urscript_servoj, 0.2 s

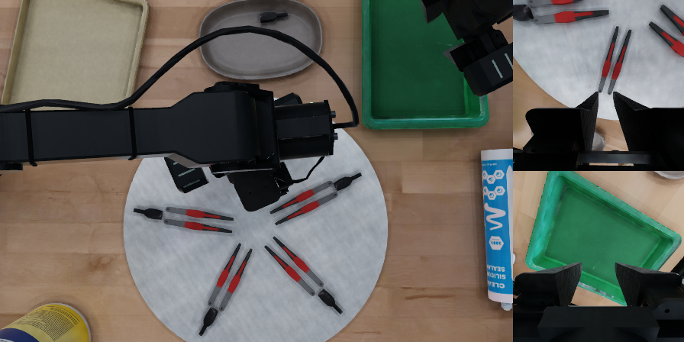R joints -41 93 68 -66 0 112, 186 -250 97, -1 0 -100, 89 45 -1, 44. L joints 7 131 110 -67 -2 72, 46 13 43, 2 -3 -100, -39 92 -3, 21. Camera -2 -15 704, 2 1 -100, -1 -100 -1
servoj([-0.7147, 1.6184, 1.1950, -1.1462, 0.0027, 1.9502]) # right
rq_move(113) # right
servoj([0.1138, 2.2888, 1.9161, -1.1625, -0.0304, 1.2527]) # left
rq_move(187) # left

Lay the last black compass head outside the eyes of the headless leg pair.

rq_move(110) # right
servoj([0.2520, 2.2748, 1.9133, -1.0787, -0.0237, 0.9396]) # left
rq_move(185) # left
